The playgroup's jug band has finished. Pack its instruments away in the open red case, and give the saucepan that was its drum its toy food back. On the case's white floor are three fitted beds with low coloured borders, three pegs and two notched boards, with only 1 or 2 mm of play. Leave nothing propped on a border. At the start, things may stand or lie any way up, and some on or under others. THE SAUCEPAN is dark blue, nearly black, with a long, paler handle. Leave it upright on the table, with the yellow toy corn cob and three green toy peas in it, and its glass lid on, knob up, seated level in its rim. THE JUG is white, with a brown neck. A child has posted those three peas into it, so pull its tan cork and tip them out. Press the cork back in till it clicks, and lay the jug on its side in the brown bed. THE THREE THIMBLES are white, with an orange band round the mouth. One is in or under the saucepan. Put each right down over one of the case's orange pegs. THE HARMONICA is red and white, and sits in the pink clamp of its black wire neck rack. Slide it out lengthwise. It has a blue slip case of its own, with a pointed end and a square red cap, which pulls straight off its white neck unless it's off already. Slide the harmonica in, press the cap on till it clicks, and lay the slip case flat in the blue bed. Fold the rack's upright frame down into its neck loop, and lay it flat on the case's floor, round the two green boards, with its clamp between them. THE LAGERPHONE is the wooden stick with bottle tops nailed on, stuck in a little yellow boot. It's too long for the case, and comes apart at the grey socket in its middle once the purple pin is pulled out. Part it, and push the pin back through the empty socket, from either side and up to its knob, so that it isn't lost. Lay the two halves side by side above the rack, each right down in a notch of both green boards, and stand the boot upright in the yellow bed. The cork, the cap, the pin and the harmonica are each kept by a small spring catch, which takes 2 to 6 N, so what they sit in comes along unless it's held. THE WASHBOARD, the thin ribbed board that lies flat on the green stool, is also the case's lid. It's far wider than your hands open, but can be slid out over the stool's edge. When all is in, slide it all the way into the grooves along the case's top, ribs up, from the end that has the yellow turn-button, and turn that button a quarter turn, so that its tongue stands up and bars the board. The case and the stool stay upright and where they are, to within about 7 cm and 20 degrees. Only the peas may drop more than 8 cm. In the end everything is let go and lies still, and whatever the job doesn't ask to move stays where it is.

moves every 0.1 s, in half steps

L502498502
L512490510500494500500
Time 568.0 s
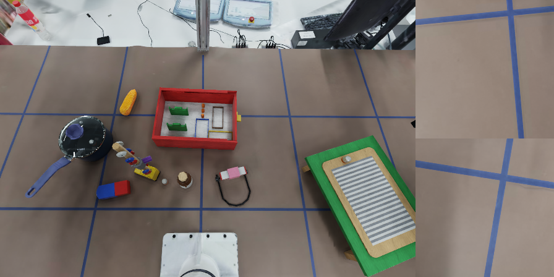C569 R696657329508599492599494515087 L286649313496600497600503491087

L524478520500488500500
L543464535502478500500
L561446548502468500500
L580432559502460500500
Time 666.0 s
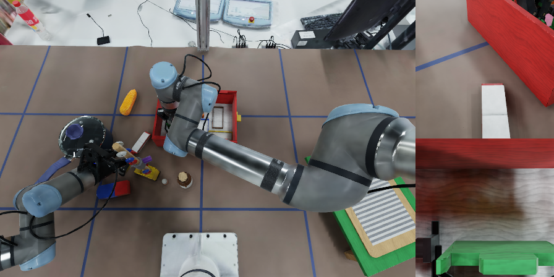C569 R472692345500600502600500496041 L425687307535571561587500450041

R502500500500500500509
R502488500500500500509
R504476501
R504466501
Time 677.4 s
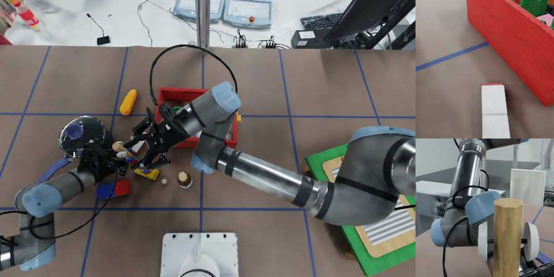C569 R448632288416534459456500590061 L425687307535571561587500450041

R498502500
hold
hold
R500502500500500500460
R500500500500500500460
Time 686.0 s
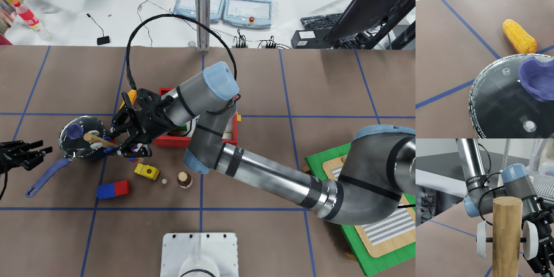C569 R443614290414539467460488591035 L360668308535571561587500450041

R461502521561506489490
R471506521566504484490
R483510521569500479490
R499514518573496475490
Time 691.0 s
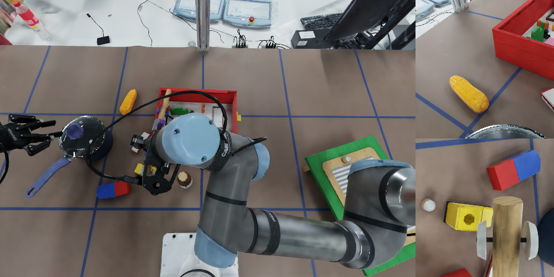C569 R463637296457588522413453515035 L382647318552567553559517421041

L555412523520538509500
L533446512511522506500
L518470507507512503500
L509484503502506502500
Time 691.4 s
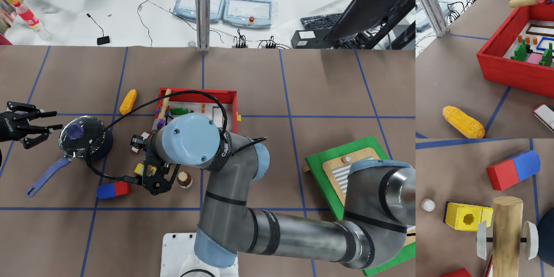C569 R463637296457587522413453515035 L387639320556566550548523415041

L504490501
L502494502
L500496502
hold
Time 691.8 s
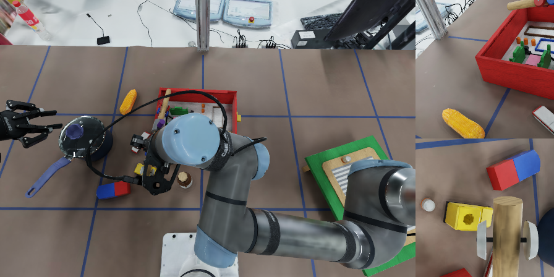C569 R463637296457587522413453515035 L387638320557566549547524415041

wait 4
L502502502502502500500
L514506508507510503500
L529512517511520506500
L550520530520534509500
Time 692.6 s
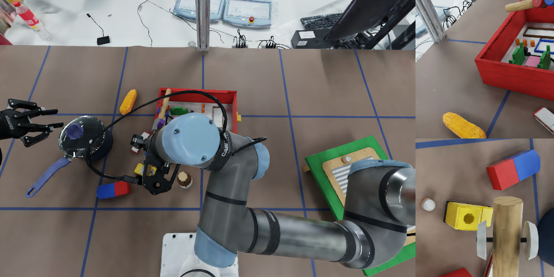C569 R463637296457587522413453515035 L388638321557565549545525414041

L572524540526548512500
L593528553535560514500
L611526564544570517500
L626522571552580517500
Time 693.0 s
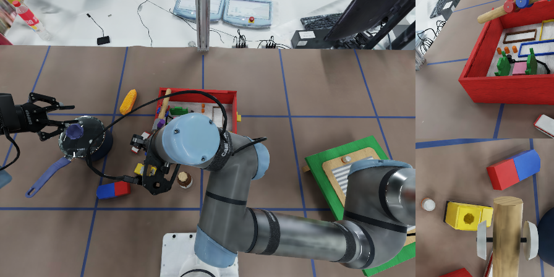C569 R463637296457587522413453515035 L399642327565562543521540411041

L642516576560586518500
L652510579566590517500
L660500579570592516500
L664492576574592515500
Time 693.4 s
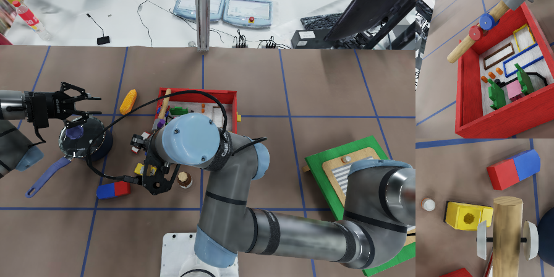C569 R463637296457588522413453515035 L417643336575557533486562423041

L663482572573590513500
L658474565573586511500
L648468557570580508500
L635466549566572505500
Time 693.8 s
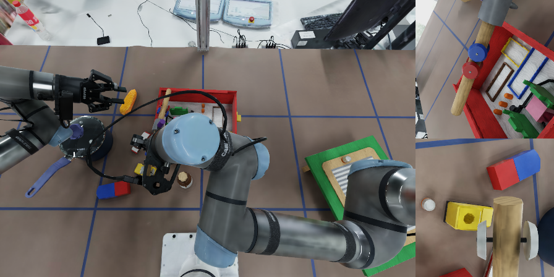C569 R463637296457588522413453515035 L436641344582553521460580455041

L617466540558562504500
L595470532547552502500
L569476522535538502500
L545484514522524500500
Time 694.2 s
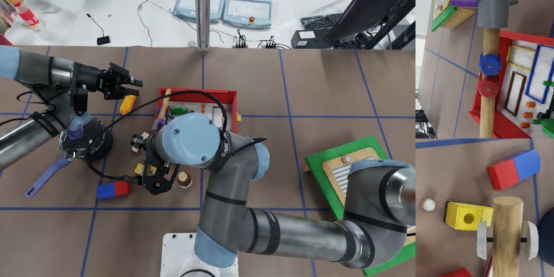C569 R463637296457588522413453515035 L448637348585550512452586482041

L526490508514514500500
L513496504506506501500
L505498503
hold
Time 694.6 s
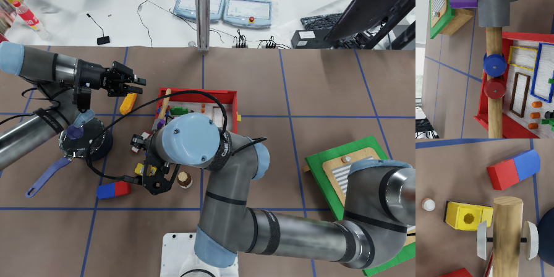C569 R463637296457588522413453515035 L450636349586550511451586488041

hold
hold
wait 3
L506502489
L512504478
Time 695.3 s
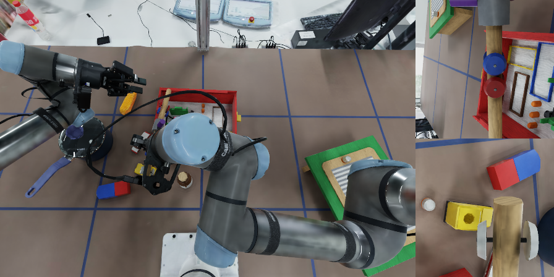C569 R463637297457588522413453515035 L450636349586550511451586488041

L517506469
L521510460
L521510458
L523510457
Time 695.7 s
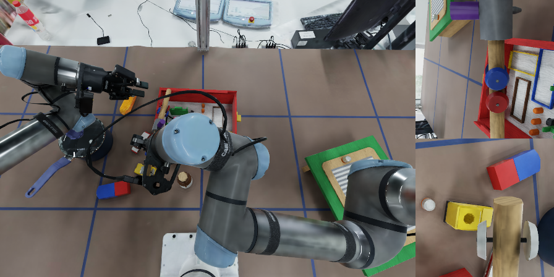C569 R463637297457588522413453515035 L453636345586550511451586488041

L523510455
L524510455
L524512453
L523510455
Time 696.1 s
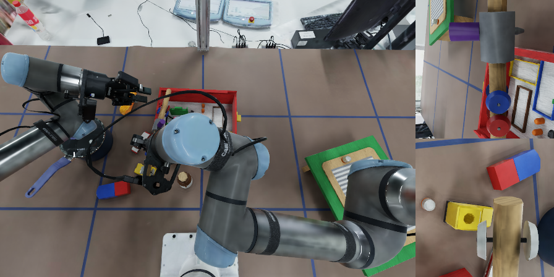C569 R463637296457588522413453515035 L455637340586550511451586488041

L523512457
L525512459
L526512461
L524512463
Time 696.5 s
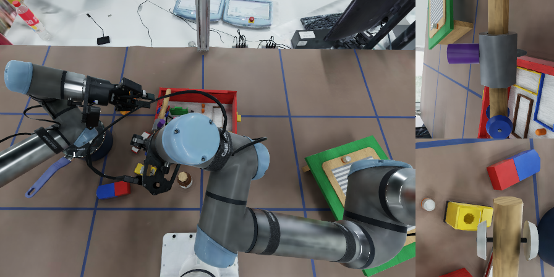C569 R463637296457588522413453515035 L458638336586550511451586488041

L523512468
L522514474
L523516482
L522516488
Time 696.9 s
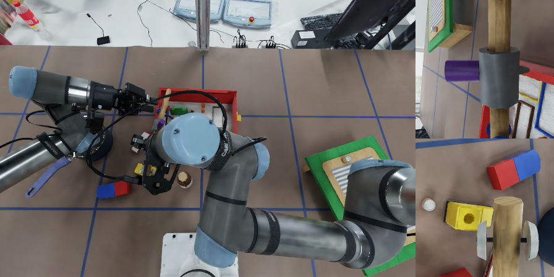C569 R463637296457588522413453515035 L461639333586550511451586488041

L521516490
L521514494
L521514494
L517512495
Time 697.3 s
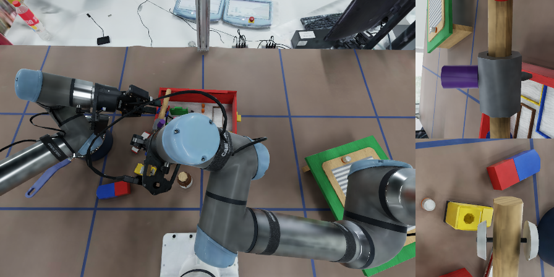C569 R463637297457588522413453515035 L463640332586550511451586488041

L516512497
L514512498
L512512498
L512510498
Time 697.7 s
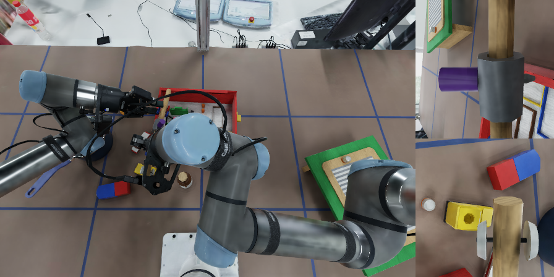C569 R463637296457588522413453515035 L464641332586550511451586488041

L512510498
L512510498
L510510498
L510510498
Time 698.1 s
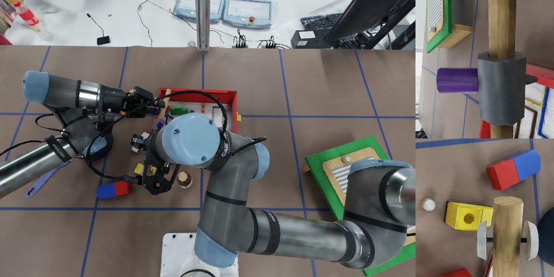C569 R463637296457588522413453515035 L466642332586550511451586488041

L510508498
L510508498
L508508499
L508508499
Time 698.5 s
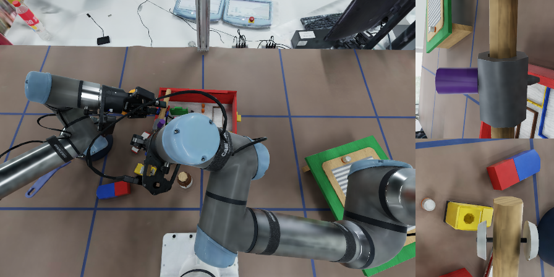C569 R463637296457588522413453515035 L467642332586550511451586488041

L508510499
L508510499
L510510498
L508508499
